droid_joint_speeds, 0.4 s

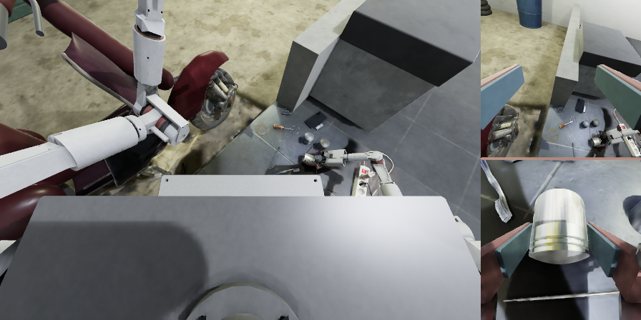R joints 109 -59 -97 -42 83 72 -109, 488 -411 32, 25 66 -71, 94 -35 0, 59. L joints -143 -114 124 -99 -6 90 -24, 721 -57 766, 70 -57 -44, -55 -82 18, 78. Torso joints 13. Base. Camera 117 1 947, 37 0 -93, 0 -100 0

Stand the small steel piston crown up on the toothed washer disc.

[-0.03, 0.02, 0.01, -0.10, 0.00, 0.02, 0.07, 0.77, 0.00, 0.00, 0.00, 0.00, 0.00, 0.00, 0.00, 0.00, 0.000, 0.000, 0.000, 0.000]
